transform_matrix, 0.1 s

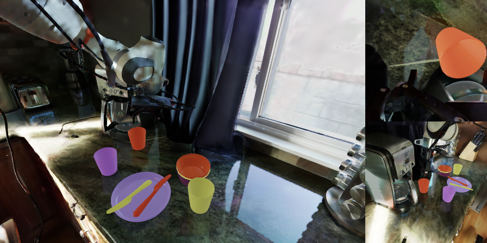R 620 161 125, 1 26 -96, -81 56 14, 88. Camera 217 -400 493, 67 58 -47, 66 -75 2
matrix: -0.580 -0.815 0.013 0.620 -0.784 0.562 0.264 0.161 -0.222 0.143 -0.964 0.125; gripper: 0.088

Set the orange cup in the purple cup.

matrix: -0.556 -0.831 0.015 0.622 -0.805 0.542 0.241 0.161 -0.209 0.122 -0.970 0.110
